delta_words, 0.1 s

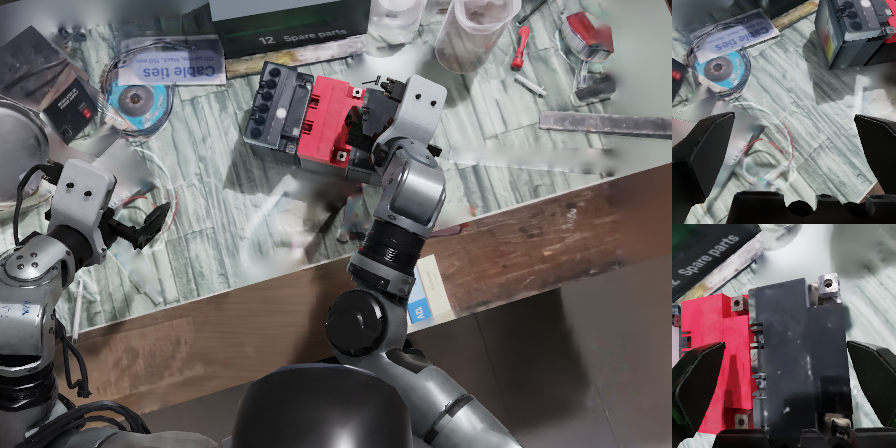R 64 767 261, -11 78 61, 89 35 -29, 82. L -240 703 157, 34 67 66, 90 -1 -44, 82. Camera 861, 0 99 17, 100 0 0

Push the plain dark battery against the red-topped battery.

R left 9 up 4 near 3 ccw 2 tipleft 3 L right 0 close 1
